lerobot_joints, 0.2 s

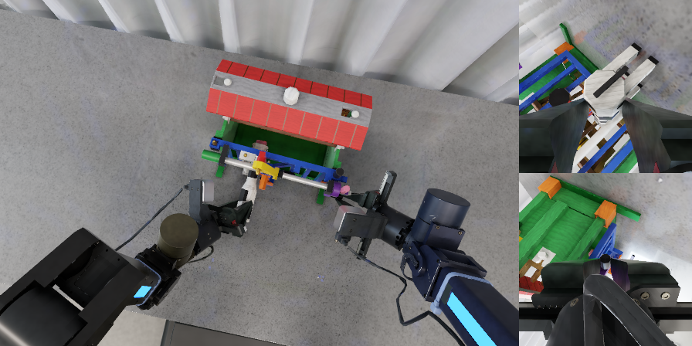R joints -4 124 59 6 -45 -88, 431 -160 109, 41 68 -61, -87 8 -49, 13. L joints -25 140 41 69 14 -48, 389 28 54, 66 -57 -48, 6 69 -72, 32. Camera 311 -16 768, 21 3 -98, 18 -98 1
{"right_j1.pos": -3.6, "right_j2.pos": 124.1, "right_j3.pos": 58.7, "right_j4.pos": 6.3, "right_j5.pos": -44.7, "right_j6.pos": -88.0, "right_grip.pos": 15, "left_j1.pos": -24.7, "left_j2.pos": 139.6, "left_j3.pos": 40.9, "left_j4.pos": 68.8, "left_j5.pos": 13.7, "left_j6.pos": -47.8, "left_grip.pos": 38}

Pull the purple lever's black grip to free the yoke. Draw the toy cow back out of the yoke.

{"right_j1.pos": -3.5, "right_j2.pos": 122.7, "right_j3.pos": 56.2, "right_j4.pos": 7.4, "right_j5.pos": -44.6, "right_j6.pos": -87.9, "right_grip.pos": 0, "left_j1.pos": -24.7, "left_j2.pos": 139.6, "left_j3.pos": 40.9, "left_j4.pos": 68.8, "left_j5.pos": 13.7, "left_j6.pos": -47.8, "left_grip.pos": 0}
